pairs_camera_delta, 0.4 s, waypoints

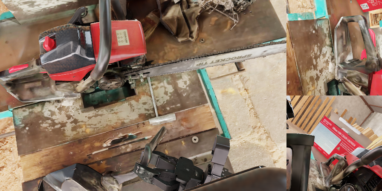R -3 157 604, -93 -32 17, 28 -33 90, 43. L -295 202 617, -2 -59 80, 100 -2 0, 107. Camera 758, 0 -30 -96

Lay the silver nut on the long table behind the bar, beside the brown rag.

R: position x=+42 y=+7 z=-7 rotation rx=+1.9 ry=+0.8 rz=-4.1 grip=+1
